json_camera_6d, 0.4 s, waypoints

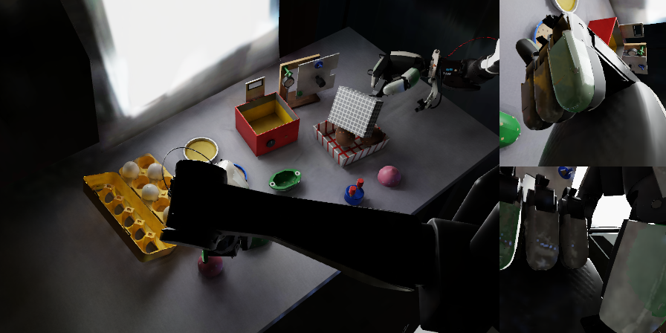R 334 -203 1226, -74 23 -63, 66 44 -61, 18, tips 37 92 76, 40 49 81, 23 72 13, 39 70 1, 56 70 -11. L -102 87 1052, -32 51 80, 32 -74 60, 61, tips 22 -117 78, 20 -29 82, 15 -74 14, 32 -74 2, 48 -75 -9. Camera 959, 0 -63 -78
{"right": {"position": [0.334, -0.203, 1.226], "rotation": [-0.141, 0.869, 0.475, 0.658, 0.441, -0.610], "gripper": 0.018, "thumb": [0.037, 0.092, 0.076], "index": [0.040, 0.049, 0.081], "middle": [0.023, 0.072, 0.013], "ring": [0.039, 0.070, 0.001], "little": [0.056, 0.070, -0.011]}, "left": {"position": [-0.102, 0.087, 1.052], "rotation": [-0.891, -0.448, -0.076, 0.318, -0.735, 0.599], "gripper": 0.061, "thumb": [0.022, -0.117, 0.078], "index": [0.020, -0.029, 0.082], "middle": [0.015, -0.074, 0.014], "ring": [0.032, -0.074, 0.002], "little": [0.048, -0.075, -0.009]}}

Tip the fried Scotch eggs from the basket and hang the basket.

{"right": {"position": [0.338, -0.197, 1.231], "rotation": [-0.133, 0.877, 0.462, 0.653, 0.428, -0.625], "gripper": 0.000, "thumb": [0.037, 0.093, 0.076], "index": [0.040, 0.049, 0.081], "middle": [0.023, 0.072, 0.013], "ring": [0.039, 0.070, 0.001], "little": [0.056, 0.070, -0.011]}, "left": {"position": [-0.102, 0.088, 1.052], "rotation": [-0.891, -0.448, -0.076, 0.318, -0.735, 0.599], "gripper": 0.058, "thumb": [0.022, -0.117, 0.078], "index": [0.020, -0.029, 0.082], "middle": [0.015, -0.074, 0.014], "ring": [0.032, -0.074, 0.002], "little": [0.048, -0.075, -0.009]}}
